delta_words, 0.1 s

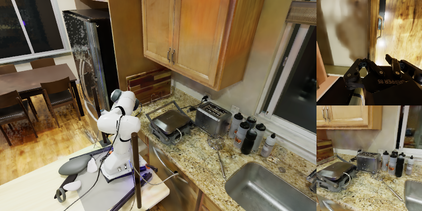R -476 1284 1354, 14 99 -2, -80 11 -59, 60. Camera 1060, 0 55 84, 100 0 0

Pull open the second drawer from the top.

R left 49 up 5 near 43 tipnear 6 ccw 1 tipleft 9 open 1
